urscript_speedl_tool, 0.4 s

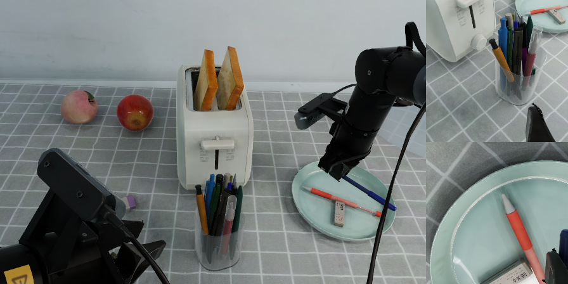R 237 461 438, 0 100 8, 75 -5 65, 6. L -66 333 209, 54 56 62, 75 1 -66, 28. Camera 525, 2 67 74, 100 -3 0

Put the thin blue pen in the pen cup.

speedl(in_tool([-0.016, -0.120, -0.192, -0.23, 0.65, 0.03]), a=5) # right
rq_move(249) # right
speedl(in_tool([0.000, 0.000, 0.000, 0.00, 0.00, 0.00]), a=5) # left
rq_move(184) # left
